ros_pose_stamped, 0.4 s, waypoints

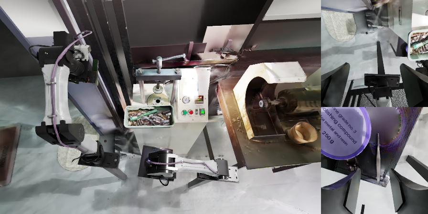R 42 -40 -314, 50 18 -85, 31 -95 -2, 50. L 276 359 298, 46 1 -89, 2 -100 0, 87. Camera -165 -10 936, 48 3 -88, 11 -99 2
right_pose: {position: {x: 0.0421, y: -0.0401, z: -0.3139}, orientation: {x: -0.950, y: -0.146, z: -0.270, w: 0.052}}
right_gripper: {position: 0.0502}
left_pose: {position: {x: 0.2758, y: 0.3587, z: 0.2983}, orientation: {x: -0.972, y: -0.011, z: -0.235, w: 0.003}}
left_gripper: {position: 0.0870}

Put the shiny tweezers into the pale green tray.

right_pose: {position: {x: 0.0438, y: -0.0490, z: -0.3807}, orientation: {x: -0.941, y: -0.149, z: -0.300, w: 0.049}}
right_gripper: {position: 0.0498}
left_pose: {position: {x: 0.2757, y: 0.3587, z: 0.2983}, orientation: {x: -0.972, y: -0.011, z: -0.235, w: 0.003}}
